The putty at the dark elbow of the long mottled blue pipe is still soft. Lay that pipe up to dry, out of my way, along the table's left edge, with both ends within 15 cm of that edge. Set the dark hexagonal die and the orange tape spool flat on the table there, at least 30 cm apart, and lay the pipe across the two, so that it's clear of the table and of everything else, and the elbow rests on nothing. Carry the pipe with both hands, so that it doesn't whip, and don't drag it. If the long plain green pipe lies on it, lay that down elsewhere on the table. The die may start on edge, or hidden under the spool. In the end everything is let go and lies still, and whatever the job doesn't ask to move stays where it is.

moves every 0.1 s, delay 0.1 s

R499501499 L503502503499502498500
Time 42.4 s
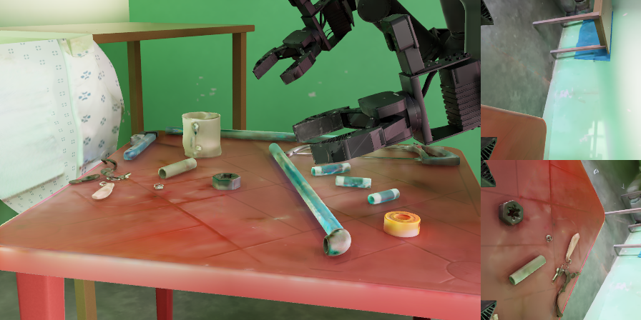C516 R508547570431559458448501585108e627533600 L513549431405529489489499599108e657538451

R499502498500499500500 L505503505498503497500
R497505496501497499500 L511506511496507493500e508491472
R497507494501496499500 L515509516494510490500e508488464
R495509490502494499495 L518509517492512489495
R494511488502493498495e488494519 L520511521494513488495
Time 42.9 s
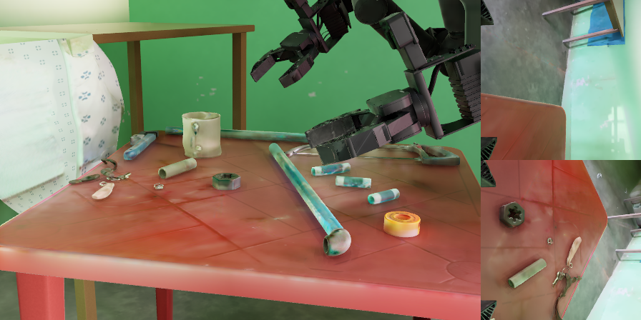C516 R507549568434560455444500583108e625533602 L518552436408539497500507600108e659535441

R493512488502492498493e484494521 L521511520494513488494
R493513489503492498500 L520510519493513488500
R493515487503492498500 L520509520493514488500
R493514486502492498500 L520508520494515489500
R493515487503493497500 L521509518495515489500
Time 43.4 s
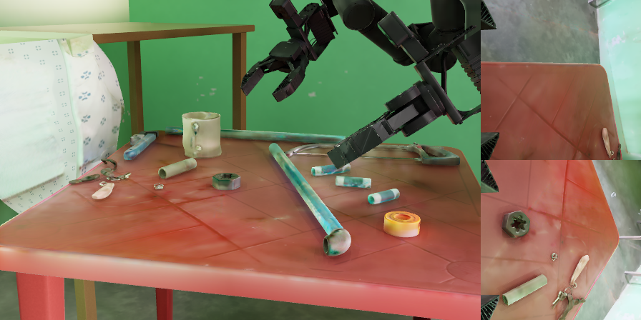C516 R504556562442564450434499575101e618530610 L529559446421560513527515595102e658529427

R493514487503493497500 L522510517495514489500
R493514487503493498495 L522509517494514490500
R493514488504493498495 L523509518494515490500
R494515488504493497494 L523510517495516490494
R494514488504493497500 L523510516495516490494
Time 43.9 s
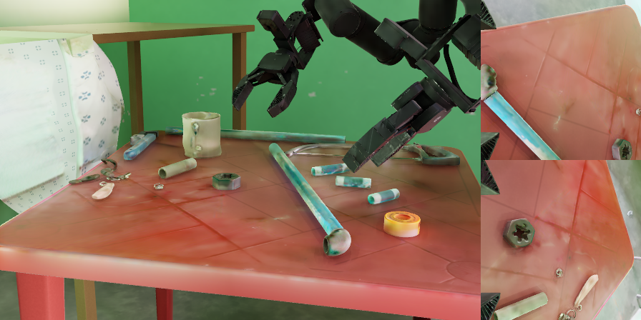C516 R500563555452570447425498566097e608529614 L541564455440576525554515583102e651521412

R494515488504493497500 L525511515495516490494
R493514488504493497500 L525510516495516491500
R493515488504493497495 L526510514495516491500e476474475
R494514489504493497495 L526510515496517491500e474474477
R495513490504494497494 L522509510495515493500
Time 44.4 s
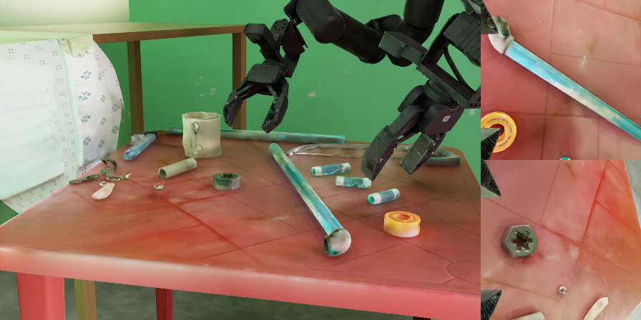C516 R498571549463576447417499556092e596527616 L555570464463587534577508563096e641511401

R495511492504496498500 L520509510496513494500
R496508494503497498500 L516506508497511495500
R498506496502498498500 L513505507497509496494
R498504498501498499500 L510504506497507497494
R499504498 L510503505498506497495e487492495
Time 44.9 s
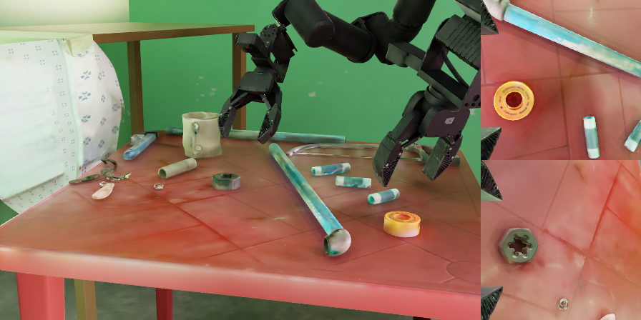C516 R496576545469580448414500551088e588525616 L564574468479592534589504546093e632505396

R498503499501499499500 L508502505499505498500e489491495
R499502499 L504502501499504499500
R499501499 L504502502499504499500
R499502500501499500500 L504502501499503499500
R499503500 L505502502499503498500
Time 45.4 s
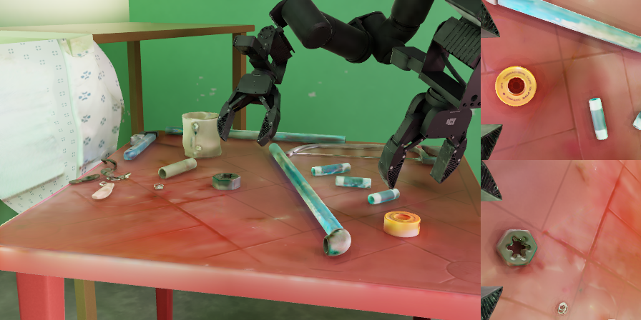C516 R496577544470580448413500550088e587525615 L567576470485593533592501538090e628503394

R499502500 L505502503499503498500
R499502500501499499500 L503501502
R499501500
Le496496498
Le496496498
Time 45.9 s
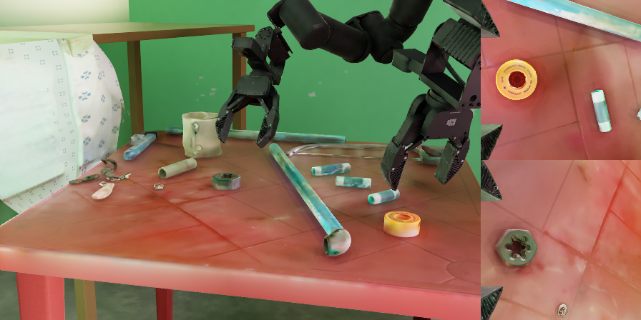C516 R495578544472581449413500549088e585525615 L569576471488594533594499535090e626502394

L498499499
hold
hold
hold
hold
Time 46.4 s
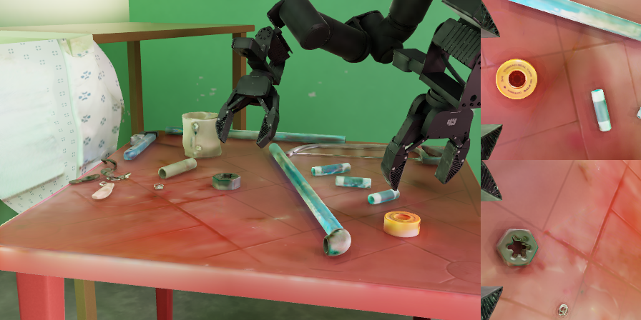C516 R495578544472581449413500549088e585525615 L569576471488594533594500535090e626502394

hold
hold
R499503498 L499504501499502500500
R497506495499501501500 L499508502498504500500
R494513489 L498516506498506499500
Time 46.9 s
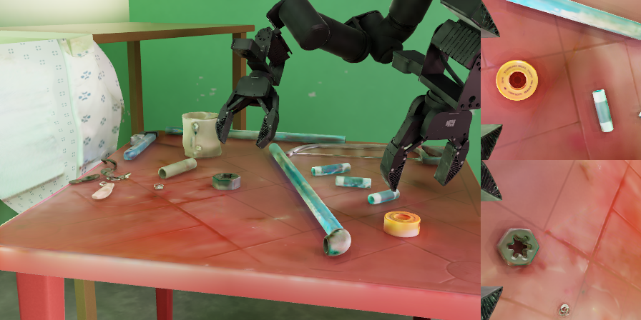C516 R495578544471581449413500549088e585525615 L569577471488594532594500534090e625502394

R493520485499502500500 L497523508498507498500
R493521485499501500493 L498525508498505499495
R493516486499500501493 L499521507499502500495
R494513489499501500494 L500517506
R496509491 L500511504
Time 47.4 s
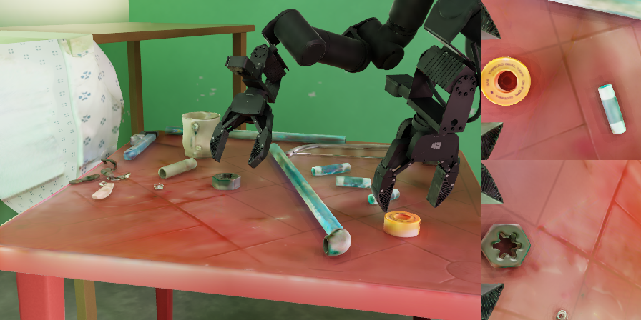C516 R492587539470581449414500551082e584529609 L567587474491595530596500527087e619505397

R497507493 L500509504
R497506494 L499509504
R497506493 L500508504
R497505494 L501507503e494501502
R498504494 L500506503e494500501
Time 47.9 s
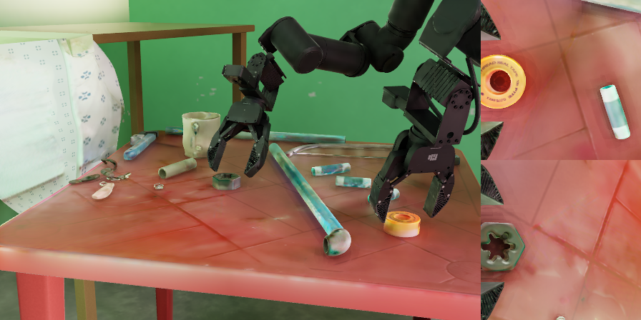C516 R490591536470580449414500551081e583530606 L567592475492595530596500527086e618507398

R498503495 L499504501
R498503496 L499504502
R498503496 L499504503
R499502496500500501460 L500503502500501500460
R499500497500500501460 L500501502500501500460
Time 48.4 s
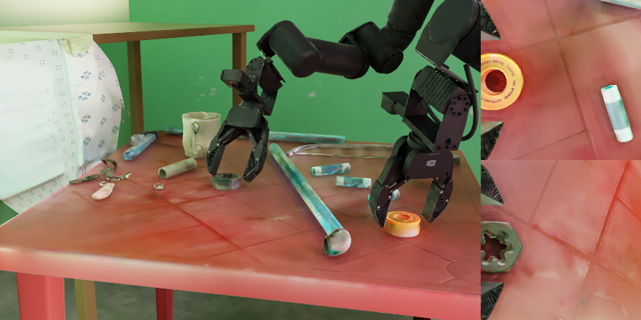C516 R490593535470580449414500551077e582531605 L567594476492595530596500527082e617508399

R500500498499500500466 L500500501500500500464
R500499498499500500484 L500500501500500500483
R500499498499500500486 L500500500500500500485
R500499498500500500486 L500500500500500500485
R500499498500500500486 L500500500500500500485
hold
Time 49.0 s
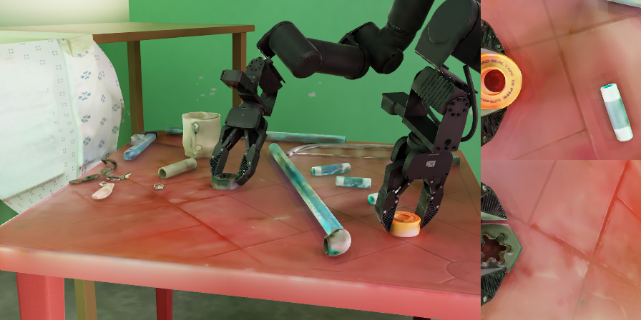C516 R489593535470580449414500551052e582531605 L567594476492595530597500526057e617508399

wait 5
R499495500 L500498500
R499491500 L500497500
R497484495 L500493500
R495480492499501500490 L500490499
R493481481498503500490 L499488496500501499490
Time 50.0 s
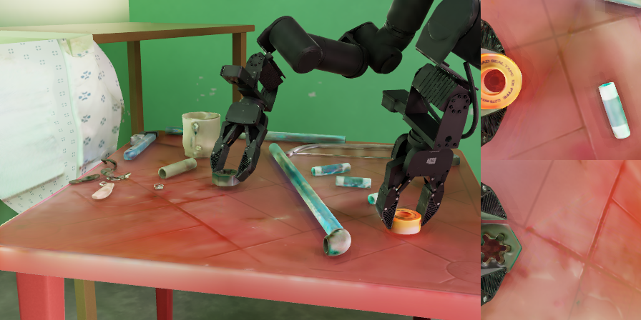C516 R489590533470581449414500552052e581531603 L567593477492595530597500526057e617507398

R492485472497504500490 L499487494499502499490
R490489466497504500490 L498486490499504500490
R489492467498505500490 L499487489499505499490
R489494467498505499490 L498490483499506499490
R490495466498505499490 L498492483500507499490
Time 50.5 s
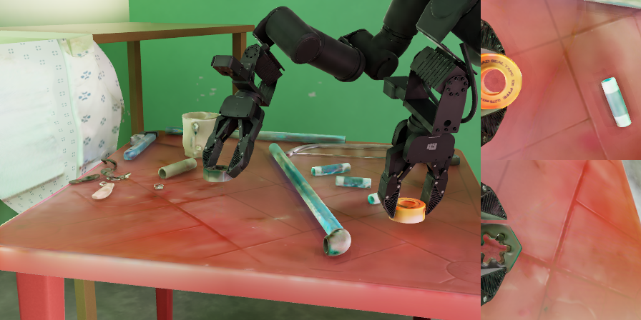C516 R486585519467579449419503558052e576534592 L568587473497595530598497520057e616501395

R489496466499505500490 L498496478499506499490
R490497465499505500490 L498497479499507499490
R490497466499504499490 L499499478499507500490
R489497466499504499490 L498500478499506500490
R488498467500504500490 L499501478500505500490
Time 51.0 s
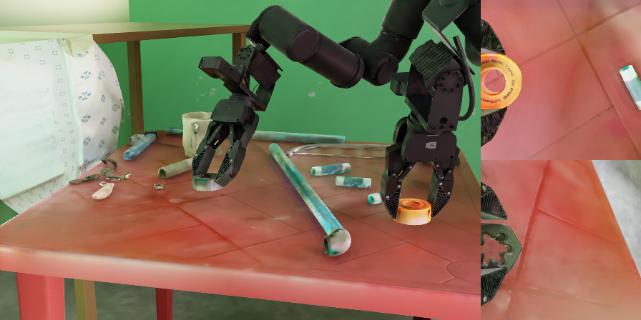C516 R481584503463579451424505565052e571535574 L568585464502596530600496506057e620493391

R490499466500504500490e488493473 L498502478500505501490
R490500466500503500490e487491476 L499504478500505501490
R489499468501503501490 L499505480501505502490
R489500466501503501490 L499507481500504502490
R490501465501502501490 L500509483500503501490
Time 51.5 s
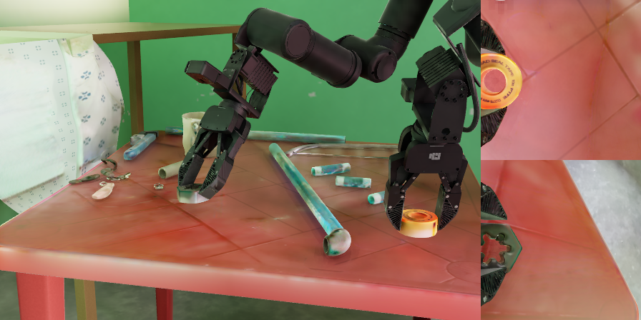C516 R476584486460580455429504571052e566531560 L567586454503595530600498496057e625488389

R488502468502502501490 L500511488501503501490
R488502472502502502490 L501512490
R491501483 L501508494
R493504488501501501490 L501507497
R494508488 L499507499
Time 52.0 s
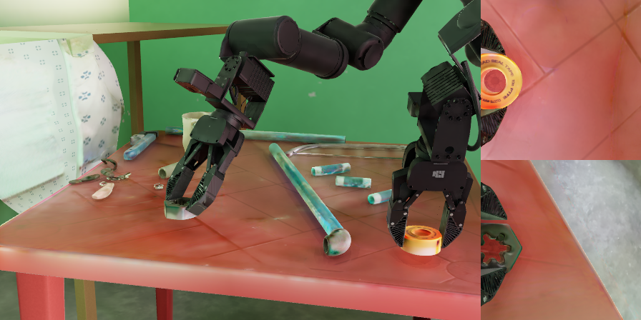C516 R472586472457580458432502573052e557523554 L567591449503595531600499493057e627487388

R494508490502501501490 L500507500
R495505494 L500504500
R496504497 L500503500
R497506499 L500503501
R498507499 L500503501
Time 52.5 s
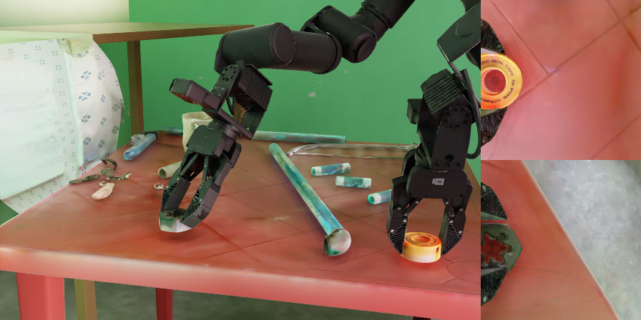C516 R471589468456580460432500574052e553519552 L567593448503595531600499493057e627488389

R498506499e493494502 L500502500
R497505500e493493503 L500502500
R495503504
R496503504 L500502501
R498504502 L499502501
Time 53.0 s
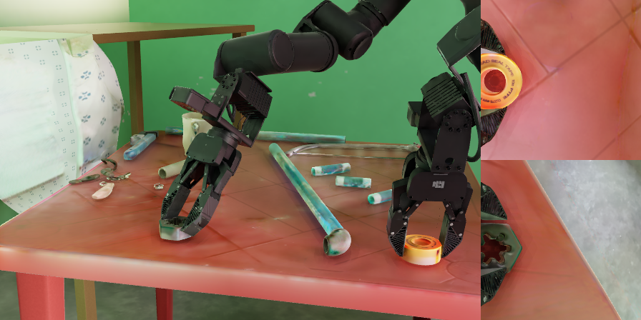C516 R471592467456580460432500574052e551517552 L567594448503595531600499493057e627488389

R498503501500501500527 L500501501500501500525
R499501501500501500527e496496502 L500500501500501501525
R499500501500500500522e496496503 L500500501500500500521
R497503506501500500508 L500500500500500500509
R498503505
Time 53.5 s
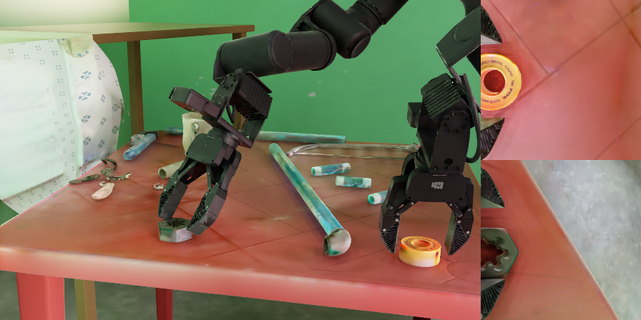C516 R471592466456580459433500574076e550516552 L567594449503595531600500493080e626488389

R499503504
R500502502
R500502502
R500501501
R501501501
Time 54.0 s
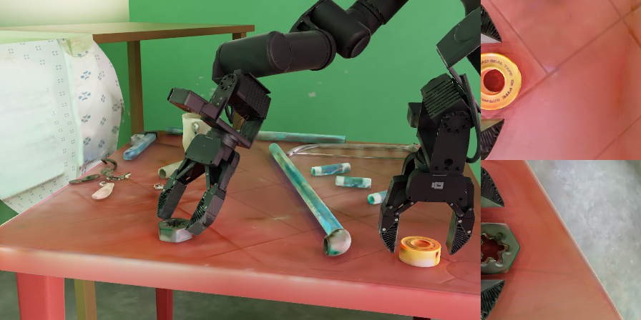C516 R470593467456580460433500574077e550516552 L567594449503595531600500492081e626489389

hold
hold
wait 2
R501496500 L500499500
R502492502 L500497500
R504484505501499500500 L500493499
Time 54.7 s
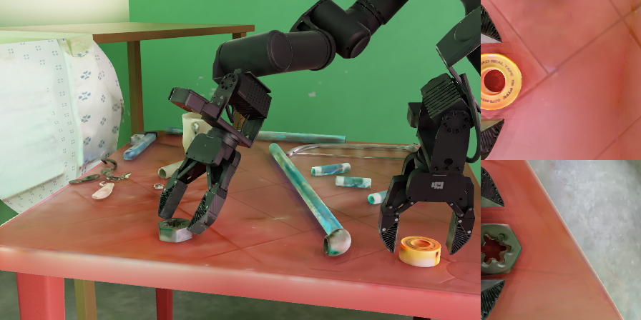C516 R471592468456580460433500574077e550516553 L567594449503595530600500492081e626488389

R507479509501498499500 L500490498
R510480514503495497500e489493521 L498487499
R513484520505493496500e486488521 L497485500
R512487526508490496500 L494484503502499500500
R516491526508488494500 L493485504503498500500
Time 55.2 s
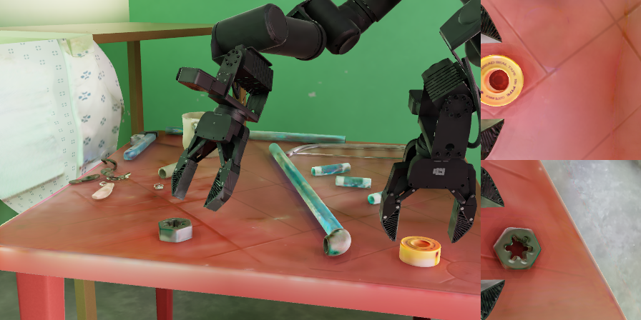C516 R478585475465585461426501568077e546514561 L567589448503595531600499492081e628486388

R517492527509487494500 L490488508504498501500
R516492527509487495500 L489490511504498501500
R516492526508488495496 L487492513504497501495
R517493528508488495500e485474516 L485493514505497500495
R517494528509488495500e485472516 L485494515505497500495
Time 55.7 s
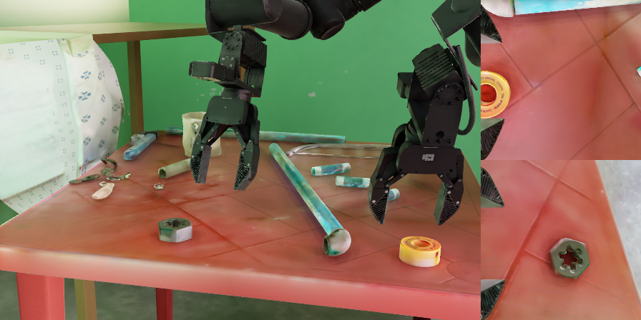C516 R489582488485594469413502549076e540505569 L562583453502593538600500497079e626486388

R513493530510488497500 L484494515505497501500
R515493528509488497500 L485494515504497501500
R516494529508488497500 L485495514504497500500
R516494530508489497500 L485495515504498500500
R515494529509489498500e491472511 L484496514504497501500
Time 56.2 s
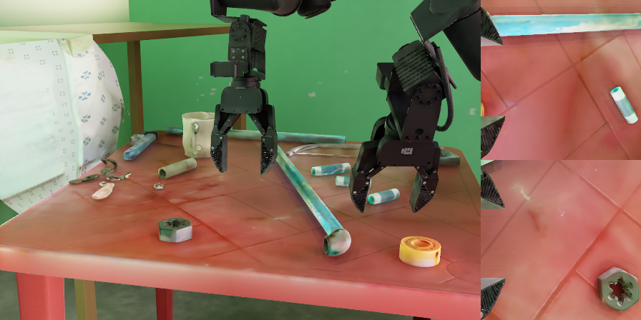C516 R499580503499598481405505529074e534494576 L555581460500589545600500501076e621489389

R515494528509489499500e492471510 L484495515504497501500
R514494530509489499500 L485496514504497500500
R516495530509490499495 L485496515503497500494
R515495530509490500495 L485497514503497500494
R516495528509491500500e496477506 L485496516503498501494
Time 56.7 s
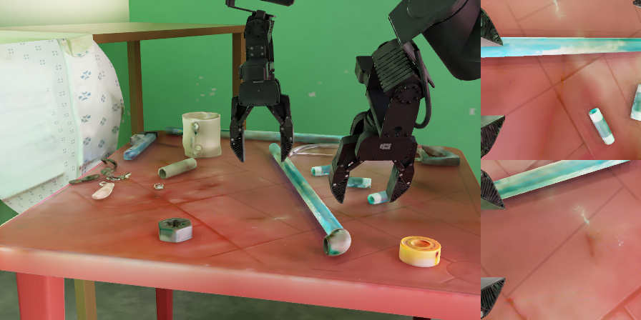C516 R509578517505600497401505512072e532483581 L548579468497586551600500506074e616492391

R516495529509491500500e497476504 L484497514503498501500
R513494529509491501500 L485497515503498500500
R515494530509492501500 L484497514503497500500e490512508
R515495527509493501500 L486497514503498500500e492512507
R514496523507494501500e498484499 L490499511
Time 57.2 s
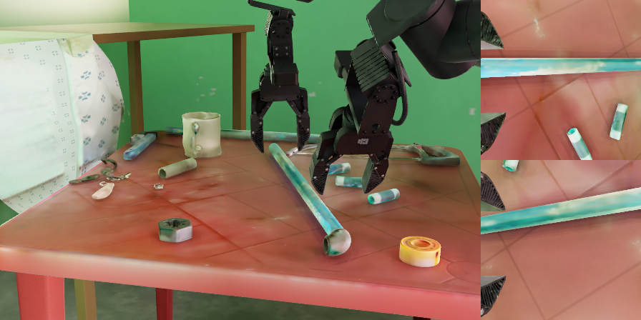C516 R518576532505599515400505497070e531476583 L540577475494583555599500510070e611496394

R510497517505495501500e498482497 L492499508501499500500
R504496514505496501500 L494499506501498500495
R505497510504497501500 L495499505501499500495
R506498509503497501500 L496500504
R505499507502497500500e499486494 L497500504
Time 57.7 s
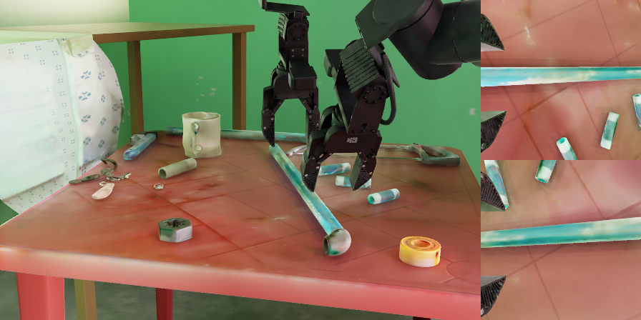C516 R523575541502597524401505491070e530471583 L537577478494582556599500512066e608498396

R504500506502498500500e498482492 L498499503501499501500
R498497506503498502500 L498499502
R500498504502499501495 L499499502
R502499504502499500495 L498499503
R502499504e499483492 L498499504
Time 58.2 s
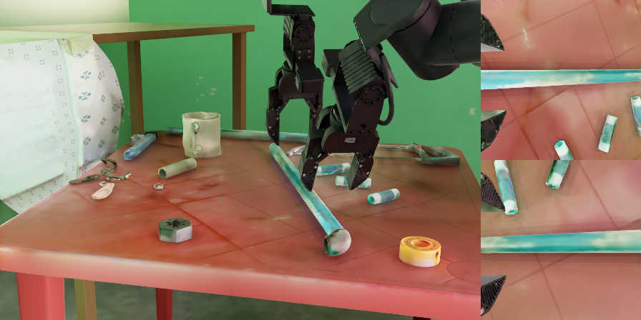C516 R525575544502596528401505489067e530466581 L536577478493582557599500512065e608499397

R502499503501498500500e499479490 L498499503
R495497503501498502500 L498499501
R498498500 L499500501
hold
hold
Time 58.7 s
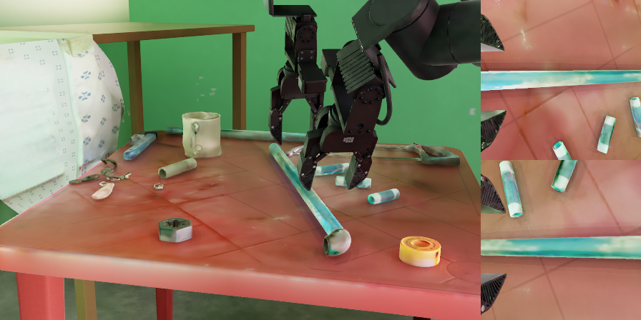C516 R526575545502596529401506487065e530462579 L535577479493582557599500512065e607499397

R499499499
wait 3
R499504501 L500503502
R499508502 L499507505
R501518506501501500500 L498515510
R501525508e499505492 L498522513499500499500
R502527509501501500491e499503491 L500523514499500499491
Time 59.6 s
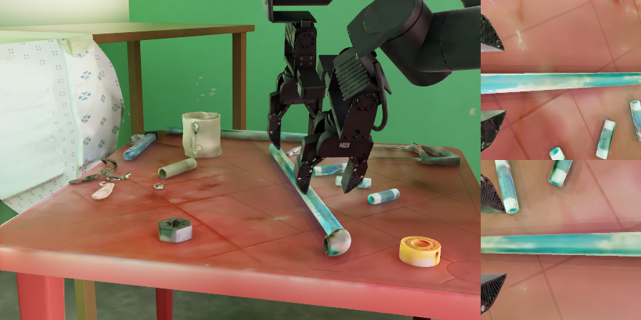C516 R526579546501596528401505487065e530464579 L534581482492582557599501513065e605501399

R499520510501501500491 L500519512499500499491
R500516508501501500493 L500516509500500499493
R502513505 L500511506
R502511504500500500494 L501509504500500500494
R500510503500500500495 L500508505500501500494
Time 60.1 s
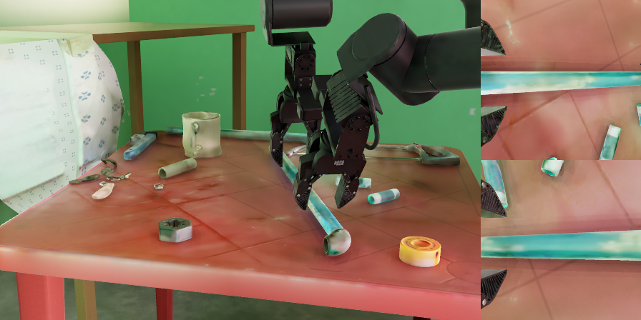C516 R526588549501596529401504488056e529466577 L534588487493582556599500513056e602506403

R500508504e500500496 L500508505
R501507504e500499495 L500507504
R500506504 L501506503
R499505503 L501504503
R500505502 L500504503
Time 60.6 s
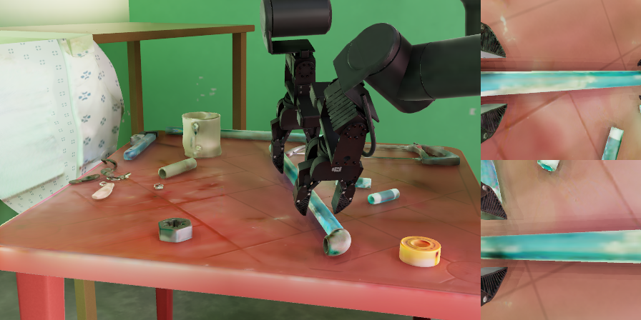C516 R526592550501596529401504488052e529467576 L533591489493582557599499512052e601508405

R500506502 L500505503
R500504502500500500460 L501504501499500500460
R501502501500500500460 L501502500500500500460
R501501501500500500468 L500501500500500500469
R501501501500500499486 L500500500500500500485
